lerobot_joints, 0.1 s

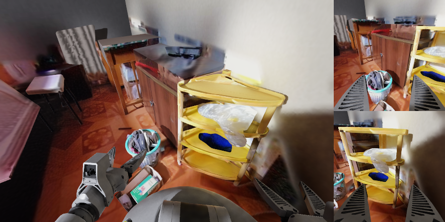R joints -142 4 7 -159 5 0 6, 277 -258 539, 92 0 -39, -1 -100 -1, 119. L joints 127 -4 -7 -164 -5 16 -6, 342 250 567, 94 -1 -33, -1 -100 2, 119. Base. Head 8 36. Camera 33 32 995, 79 14 -59, 13 -99 -7
{"right_j1.pos": -141.8, "right_j2.pos": 4.3, "right_j3.pos": 6.8, "right_j4.pos": -159.1, "right_j5.pos": 5.4, "right_j6.pos": 0.1, "right_j7.pos": 6.2, "right_grip.pos": 99, "left_j1.pos": 127.5, "left_j2.pos": -3.6, "left_j3.pos": -7.2, "left_j4.pos": -163.9, "left_j5.pos": -5.4, "left_j6.pos": 15.7, "left_j7.pos": -6.2, "left_grip.pos": 99, "forward.pos": 0.0, "left.pos": 0.0, "turn_left.pos": 0.0, "pan.pos": 8.0, "tilt.pos": 36.5}

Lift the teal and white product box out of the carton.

{"right_j1.pos": -141.8, "right_j2.pos": 4.3, "right_j3.pos": 6.8, "right_j4.pos": -159.1, "right_j5.pos": 5.4, "right_j6.pos": 0.1, "right_j7.pos": 6.2, "right_grip.pos": 99, "left_j1.pos": 127.5, "left_j2.pos": -3.6, "left_j3.pos": -7.2, "left_j4.pos": -163.9, "left_j5.pos": -5.4, "left_j6.pos": 15.7, "left_j7.pos": -6.2, "left_grip.pos": 99, "forward.pos": 0.0, "left.pos": 0.0, "turn_left.pos": 0.0, "pan.pos": 14.4, "tilt.pos": 40.8}
